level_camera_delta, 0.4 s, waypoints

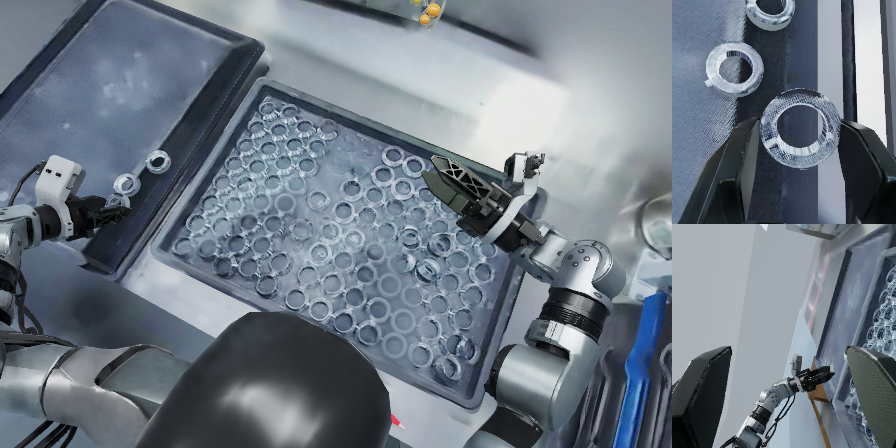R 120 472 233, -77 -9 63, 4 98 19, 62. L -365 650 256, 42 75 51, 89 -22 -41, 42. Camera 710, 0 94 33, 100 0 0

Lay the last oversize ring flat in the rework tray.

R500500500500500500501 L469516488485477529482
